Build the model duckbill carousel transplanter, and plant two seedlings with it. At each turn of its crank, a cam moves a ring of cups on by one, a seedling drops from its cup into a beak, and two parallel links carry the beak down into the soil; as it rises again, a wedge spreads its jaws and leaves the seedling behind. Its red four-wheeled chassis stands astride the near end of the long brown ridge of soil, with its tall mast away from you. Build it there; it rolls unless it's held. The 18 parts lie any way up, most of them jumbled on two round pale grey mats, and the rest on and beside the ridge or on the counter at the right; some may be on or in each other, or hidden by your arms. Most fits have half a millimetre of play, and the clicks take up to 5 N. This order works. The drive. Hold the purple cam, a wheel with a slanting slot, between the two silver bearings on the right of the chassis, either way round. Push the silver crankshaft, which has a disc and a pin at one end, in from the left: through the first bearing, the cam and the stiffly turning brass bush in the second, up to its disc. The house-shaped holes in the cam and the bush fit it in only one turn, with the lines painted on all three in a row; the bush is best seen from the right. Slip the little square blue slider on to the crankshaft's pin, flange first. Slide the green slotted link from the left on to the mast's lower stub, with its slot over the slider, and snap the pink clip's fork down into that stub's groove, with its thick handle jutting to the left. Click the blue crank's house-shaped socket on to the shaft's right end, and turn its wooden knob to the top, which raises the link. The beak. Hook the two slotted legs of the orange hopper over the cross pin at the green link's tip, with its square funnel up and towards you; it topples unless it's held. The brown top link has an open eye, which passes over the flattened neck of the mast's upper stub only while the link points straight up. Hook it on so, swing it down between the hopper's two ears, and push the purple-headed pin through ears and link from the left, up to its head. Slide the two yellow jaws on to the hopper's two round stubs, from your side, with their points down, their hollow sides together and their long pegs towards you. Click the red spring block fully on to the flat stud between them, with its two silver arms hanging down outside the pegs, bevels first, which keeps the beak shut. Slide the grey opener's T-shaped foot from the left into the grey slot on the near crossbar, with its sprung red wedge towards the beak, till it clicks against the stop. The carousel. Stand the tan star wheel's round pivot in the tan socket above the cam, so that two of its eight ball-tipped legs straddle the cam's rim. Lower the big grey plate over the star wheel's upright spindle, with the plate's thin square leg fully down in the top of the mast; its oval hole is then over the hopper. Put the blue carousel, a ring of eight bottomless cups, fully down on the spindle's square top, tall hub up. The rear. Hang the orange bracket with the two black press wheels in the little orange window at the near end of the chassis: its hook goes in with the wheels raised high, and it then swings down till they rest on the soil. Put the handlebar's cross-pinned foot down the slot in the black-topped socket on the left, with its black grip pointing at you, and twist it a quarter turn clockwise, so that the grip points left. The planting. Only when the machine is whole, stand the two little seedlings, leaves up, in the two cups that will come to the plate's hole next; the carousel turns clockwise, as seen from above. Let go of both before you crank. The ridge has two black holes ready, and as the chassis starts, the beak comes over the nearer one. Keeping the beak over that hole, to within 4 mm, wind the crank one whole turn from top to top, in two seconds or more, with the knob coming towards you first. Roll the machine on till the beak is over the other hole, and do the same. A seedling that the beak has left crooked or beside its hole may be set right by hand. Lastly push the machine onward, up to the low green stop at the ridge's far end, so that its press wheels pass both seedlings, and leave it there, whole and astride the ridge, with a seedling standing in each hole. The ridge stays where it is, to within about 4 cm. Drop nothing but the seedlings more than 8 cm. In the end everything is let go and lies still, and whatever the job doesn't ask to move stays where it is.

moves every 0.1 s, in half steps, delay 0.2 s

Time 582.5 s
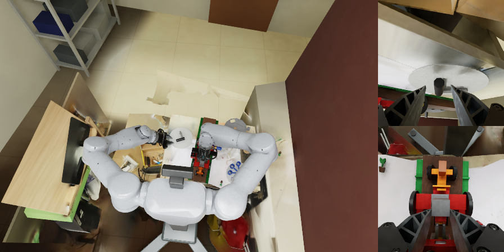C561 R526816364494596474402499518022e585714344 L482830405567572518467507594034e397735347

L506508504
L505506502
L507506501
L507506501
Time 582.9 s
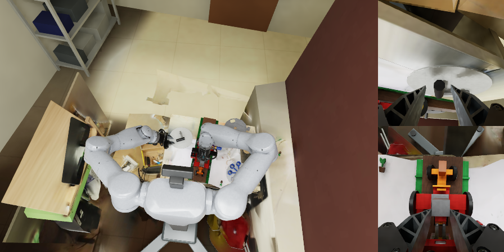C561 R526816364494596474402499518022e585714344 L483831406567572518468507594034e398736348

L508506503
L506506504
L503504503
L503504503
